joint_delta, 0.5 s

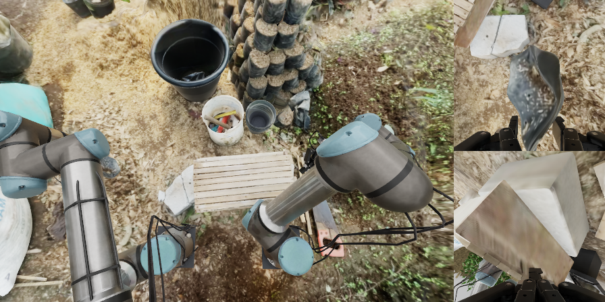R joints 44 -58 102 -63 -84 150, 314 -313 158, -58 75 -31, -57 -65 -50, 0. L joints 113 -104 112 -97 -99 -13, 317 460 345, 5 -14 -99, -59 80 -14, 45. Camera 117 2 1096, 29 1 -96, 1 -100 0

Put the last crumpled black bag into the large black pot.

R500500500500500500499 L348654324481520361460
